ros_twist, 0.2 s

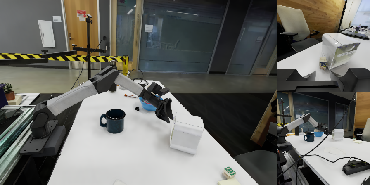R 626 66 50, 63 -74 -25, -75 -66 6, 47. Camera 294 -530 484, 20 90 -40, 98 -18 9

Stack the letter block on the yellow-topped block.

twist: {linear: {x: -0.056, y: 0.076, z: 0.044}, angular: {x: 0.00, y: -0.03, z: -0.02}}
gripper: {position: 0.051}
